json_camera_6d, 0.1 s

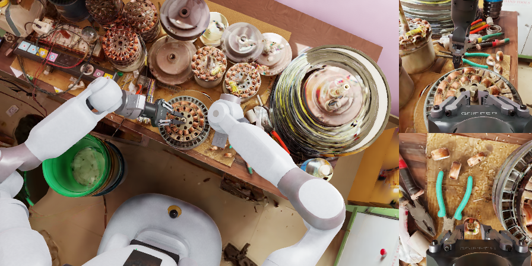R 84 -49 1345, 3 -2 100, -96 -28 2, 27. L -53 -43 1286, 75 20 63, -16 98 -12, 15. Camera 1351, 1 -12 -99
{"right": {"position": [0.084, -0.049, 1.345], "rotation": [-0.283, 0.959, 0.024, -0.959, -0.284, 0.022], "gripper": 0.027}, "left": {"position": [-0.053, -0.043, 1.286], "rotation": [0.638, 0.010, -0.770, -0.162, 0.979, -0.122], "gripper": 0.015}}

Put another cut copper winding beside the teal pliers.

{"right": {"position": [0.083, -0.047, 1.352], "rotation": [-0.279, 0.960, 0.020, -0.960, -0.279, 0.022], "gripper": 0.000}, "left": {"position": [-0.053, -0.043, 1.286], "rotation": [0.638, 0.010, -0.770, -0.162, 0.979, -0.122], "gripper": 0.000}}
